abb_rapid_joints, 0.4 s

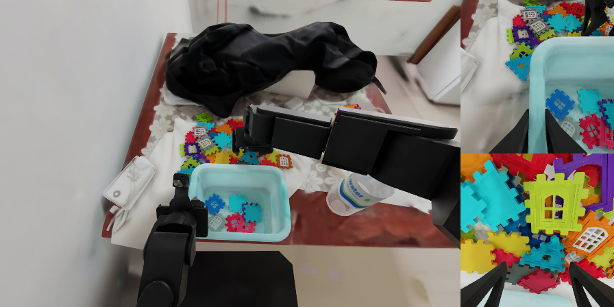R joints -50 13 84 -75 -83 -58 58, 540 -41 47, -1 7 -100, 2 -100 -7, 70. L joints -28 -3 -24 122 -11 19 -51, 362 114 120, 70 -3 -71, -4 -100 0, 16. Torso joints 0. Base. Camera 216 25 609, 50 -1 -87, 0 -100 1
T_ROB_R: MoveAbsJ [-49.9,13.3,83.7,-75.0,-83.0,-58.3,58.3], vmax, fine, tool0;
T_ROB_R: g_MoveTo 69.6;
T_ROB_L: MoveAbsJ [-27.5,-2.7,-23.8,121.8,-10.5,19.1,-50.9], vmax, fine, tool0;
T_ROB_L: g_MoveTo 16.2;
Set_torso [0.0];
Set_base [0.0,0.0,0.0];

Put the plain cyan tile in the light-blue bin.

T_ROB_R: MoveAbsJ [-49.1,12.8,83.7,-73.2,-83.0,-57.1,57.5], vmax, fine, tool0;
T_ROB_R: g_MoveTo 70.8;
T_ROB_L: g_MoveTo 10.8;
